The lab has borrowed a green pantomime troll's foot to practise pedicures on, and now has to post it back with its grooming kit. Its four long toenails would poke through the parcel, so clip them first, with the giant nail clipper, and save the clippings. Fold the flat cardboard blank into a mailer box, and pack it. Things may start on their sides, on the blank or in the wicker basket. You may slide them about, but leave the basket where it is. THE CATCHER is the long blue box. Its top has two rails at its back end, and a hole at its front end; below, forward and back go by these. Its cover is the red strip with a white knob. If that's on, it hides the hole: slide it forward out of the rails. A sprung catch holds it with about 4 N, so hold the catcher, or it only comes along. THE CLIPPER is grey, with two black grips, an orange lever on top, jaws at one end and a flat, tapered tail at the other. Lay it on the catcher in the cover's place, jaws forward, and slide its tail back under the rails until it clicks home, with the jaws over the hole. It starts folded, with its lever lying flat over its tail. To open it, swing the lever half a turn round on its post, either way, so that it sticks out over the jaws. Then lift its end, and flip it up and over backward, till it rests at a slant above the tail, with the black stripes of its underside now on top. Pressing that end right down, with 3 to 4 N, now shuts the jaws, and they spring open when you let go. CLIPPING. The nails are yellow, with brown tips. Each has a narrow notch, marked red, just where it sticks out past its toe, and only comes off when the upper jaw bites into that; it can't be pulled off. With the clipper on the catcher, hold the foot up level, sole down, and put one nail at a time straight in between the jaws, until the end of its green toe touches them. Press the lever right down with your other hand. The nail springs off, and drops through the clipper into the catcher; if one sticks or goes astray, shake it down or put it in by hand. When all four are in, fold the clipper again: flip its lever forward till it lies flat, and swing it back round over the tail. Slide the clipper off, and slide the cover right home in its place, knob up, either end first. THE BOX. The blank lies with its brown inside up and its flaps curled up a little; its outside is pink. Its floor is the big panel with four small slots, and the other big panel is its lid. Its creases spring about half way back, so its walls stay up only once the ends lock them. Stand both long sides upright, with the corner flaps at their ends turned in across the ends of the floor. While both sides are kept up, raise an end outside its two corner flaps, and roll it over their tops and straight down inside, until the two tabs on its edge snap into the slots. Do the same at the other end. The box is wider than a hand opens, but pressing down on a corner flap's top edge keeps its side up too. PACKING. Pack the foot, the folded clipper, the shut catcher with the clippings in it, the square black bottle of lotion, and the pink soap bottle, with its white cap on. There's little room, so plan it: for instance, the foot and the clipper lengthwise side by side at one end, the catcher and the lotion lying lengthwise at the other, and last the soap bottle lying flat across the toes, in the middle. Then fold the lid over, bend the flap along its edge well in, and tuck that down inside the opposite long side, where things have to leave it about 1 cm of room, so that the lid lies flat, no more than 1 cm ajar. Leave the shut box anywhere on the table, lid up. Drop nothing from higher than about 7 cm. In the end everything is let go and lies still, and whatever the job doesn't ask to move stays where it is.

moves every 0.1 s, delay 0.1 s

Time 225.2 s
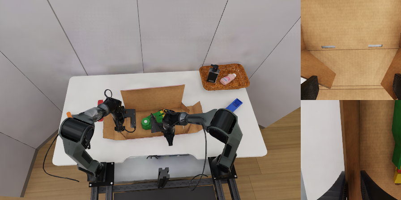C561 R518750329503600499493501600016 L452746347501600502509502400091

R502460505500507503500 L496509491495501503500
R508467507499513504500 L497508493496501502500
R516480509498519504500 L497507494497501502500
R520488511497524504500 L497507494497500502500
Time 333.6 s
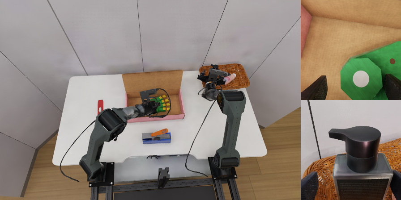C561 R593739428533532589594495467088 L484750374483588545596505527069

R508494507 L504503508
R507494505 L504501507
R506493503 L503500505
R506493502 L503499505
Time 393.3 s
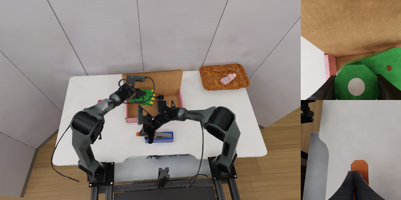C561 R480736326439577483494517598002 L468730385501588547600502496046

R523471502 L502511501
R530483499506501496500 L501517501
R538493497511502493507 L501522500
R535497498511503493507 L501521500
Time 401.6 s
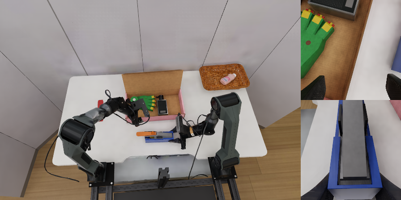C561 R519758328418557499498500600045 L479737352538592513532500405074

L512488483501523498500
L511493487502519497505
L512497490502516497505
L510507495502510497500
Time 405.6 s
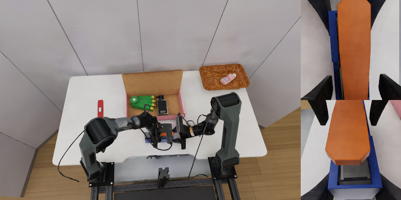C561 R519758328418557498498500600045 L504749327521598499500499400056

L508496503501498497500
L508495504501498497500
L507495504501498497500
L507495504501498497500
L508495504501498497500
L508495504501498497500
L508495504501498497500
L508495504501498496500
L508495504501498496500
L507495504501499497500
L507495503501499497500
L507495503501499497500
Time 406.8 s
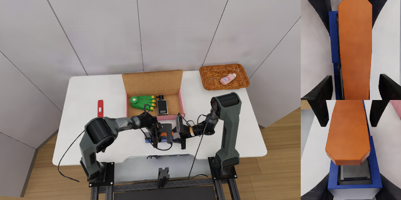C561 R519758328418557498498500600045 L504749327521598499501499400056

L506495503501499497500
L507495503501499497500
L507495503501499497500
L506495503501499497500
L506495503501499497500
L507495503501499497500
L507495503501499497500
L507495503501499497500
L507495503501499497500
L507495502501499497500
R500501500 L506496503501499497460
R500502501 L504497503501499498460
L503497502501499498460
L503497501501499498469
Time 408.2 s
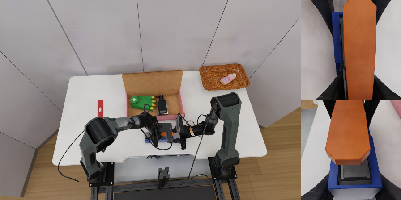C561 R519757328418557498498500600045 L504749327522598499501499400031

L503497501501499498469
L503498501501499498469
L503498501
L503497501
L503497501
L504497501
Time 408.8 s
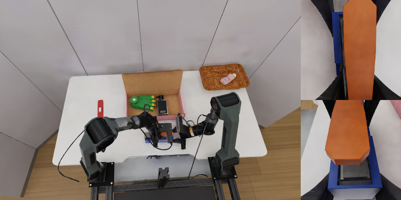C561 R519758328418557498498500600045 L504749327522598499501499400031

L504497501
L504497501
L504497501
L504497501
L503497501
L503498501
L503498501
L503498501
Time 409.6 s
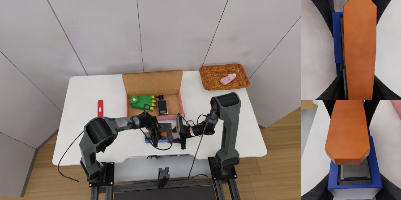C561 R519758328418557498498500600045 L504749327522598500502499400031

L503498501
L503498501
L503498501
L503498501
L503498501
L503498501
L502498501
L502498501
L502499501
L497498501
L491498501
L485498501
L480499501
L472499500
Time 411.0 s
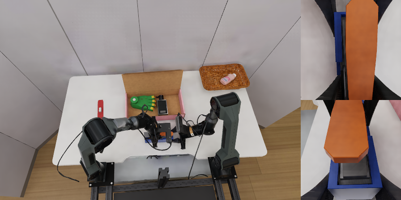C561 R519757328417556498497500600045 L504749328525597502504501400031

R502502497 L465499499498502503490
R502502498 L460499498498502503490
R502502499 L459500498498502503490
R502501498 L460496498498502502490
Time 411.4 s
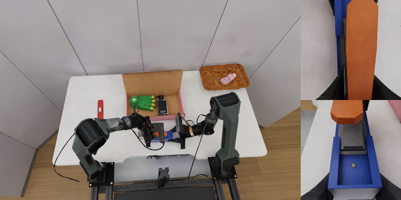C561 R518757329417556498497499600045 L494749328525597501503501400031

R501501499 L462492498
L467477500
L471465501497502502490
R501500498 L480473513495502503490
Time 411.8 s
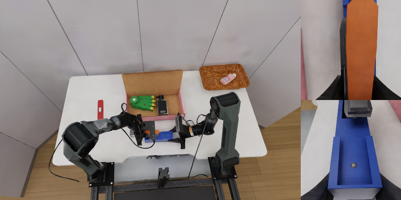C561 R518758329417556498498500600045 L484743330527596503504502400031

R501501498 L488485526495503503490
L493494532495504503490
L496500535495504504490
R501500498 L497503535493504504490
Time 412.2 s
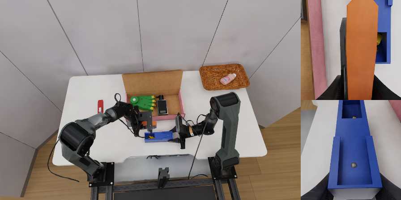C561 R518758329417556498498500600045 L482737340527596502504501400031

R501500498 L497504535493504503490
R501500499 L495504523494504503490
R501501499 L494503520494503503490
L495503518494503503490
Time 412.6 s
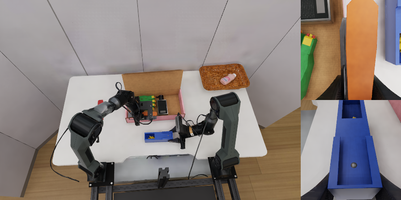C561 R518758329417556498498500600045 L483737353527596499503498400031

L496503518494503503490
L495503515494503503490
L494503511494503503490
L493503504495503503490
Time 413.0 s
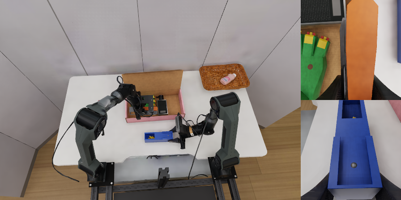C561 R518758329417556498498500600045 L484738360527596496502496400031

L492502502495503503490
L492502502496503503490
L493502503496503503490
L493503503496503503490
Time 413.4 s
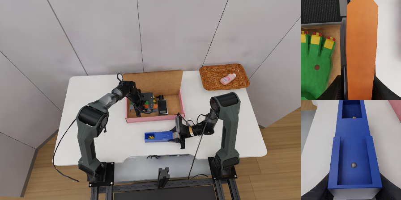C561 R518758329417556498498500600045 L484738364527596495502495400031

L492503503495502503490
L492503502495502503490
L492502500496502503490
L492502497496503503490
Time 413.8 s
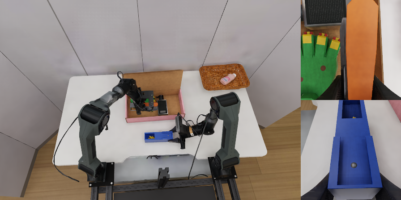C561 R518758329417556498498500600045 L484738367527596495502494400031

L491502495496503503490
L491502494496503503490
L491502494496502503490
L492502494496502503490
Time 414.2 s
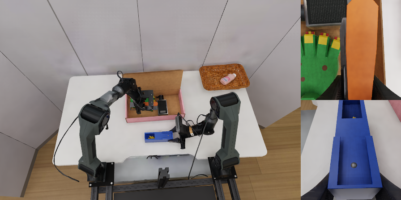C561 R519758329417556498498500600045 L484738367527596495502494400031

L492502494496502503490
L492502494496502503490
L492502494496502503490
L492502494496502503490
L493502495497502503490
L495501497
L497501499
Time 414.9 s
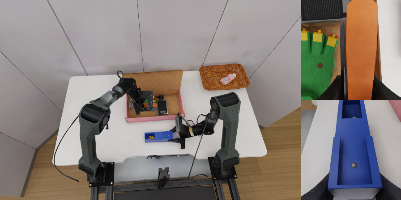C561 R519758329417556498498500600045 L483738366525596491500491400031

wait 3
L496503499
L494505497500499500490
L493511496500498500490
L493515497
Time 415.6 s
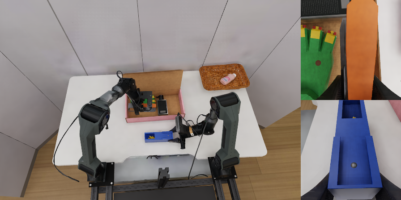C561 R519758329417556498498500600045 L481740365524597490500489401031

L497521500
L500527501
L502531501
L502530500
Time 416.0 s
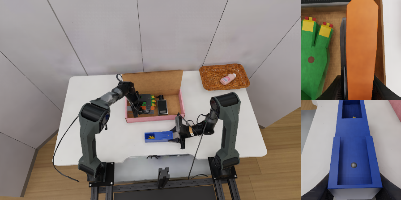C561 R519758329417556498498500600045 L479746364523597490501490401031

L502525500
L502515500
L502512500
L502512500
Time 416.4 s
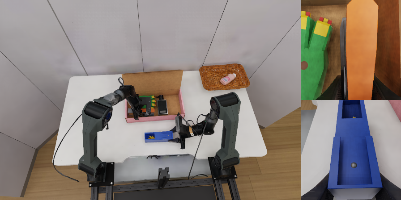C561 R519758329417556498498500600045 L479754364524597491501490400031

L501513499
L501512499
L501509499
L501508499
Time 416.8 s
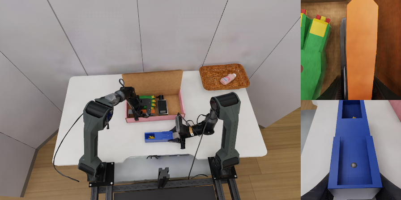C561 R519758329417556498498500600045 L479757364524597491501490400031

L501509499
L501511499
L501509499
L501505498
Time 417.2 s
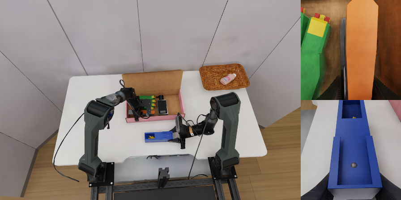C561 R519758329417556498498500600045 L480759364524597491501491400031

L501503498
L501502498
L501502499
L501502499
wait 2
L501501499
